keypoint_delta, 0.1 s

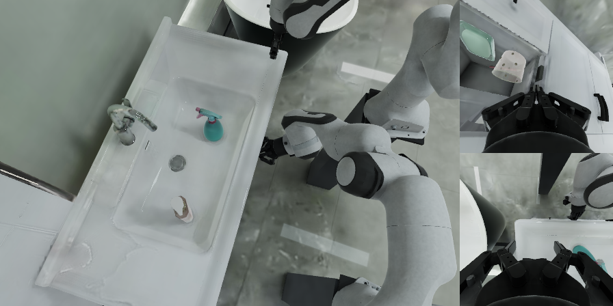R 164 872 726, 0 100 0, -28 1 -96, 85. L 109 1221 445, -80 60 -7, 22 19 -96, 1. Camera 963, 0 94 35, 100 0 0

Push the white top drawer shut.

R500500500501500504499500496 L489503510493491512496492504
